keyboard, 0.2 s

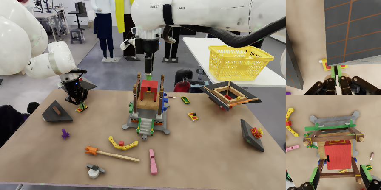R 38 332 635, 5 100 0, 12 0 99, 86. L -323 555 672, 19 97 -12, 58 -1 81, 8. Camera 577, 1 57 82, 100 -2 0

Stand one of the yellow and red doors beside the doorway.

R> a2 r2 s1 q1 x40 L> r2 x8
